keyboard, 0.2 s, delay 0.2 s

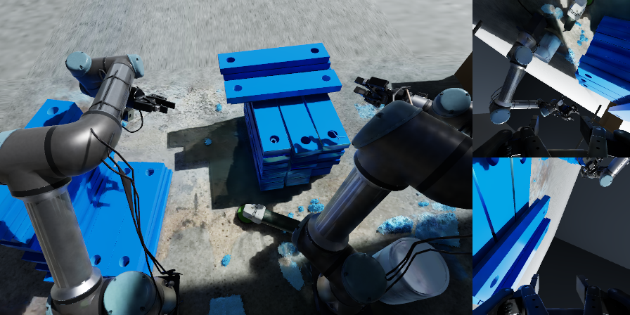R 415 650 745, -74 7 67, -31 -92 -24, 57. L -253 671 672, 96 12 -27, 17 53 83, 62. Camera 1168, -2 83 56, 100 3 0

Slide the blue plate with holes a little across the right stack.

R> d2 f4 w10 e2 j2 x1 L> d5 f5 w9 k3 q4 l1
